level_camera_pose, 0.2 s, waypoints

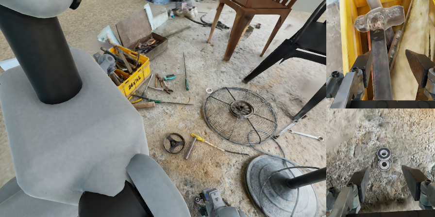R 194 893 72, -7 96 26, 96 0 28, 49. L -473 805 889, -49 75 44, 67 0 74, 47. Camera 996, 0 81 59, 100 0 0
R549723268493596526596500528049 L382701472451575544567500574047

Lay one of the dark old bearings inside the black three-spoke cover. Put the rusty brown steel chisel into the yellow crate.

R549723268492596527596500529050 L384693471451576544567500574048
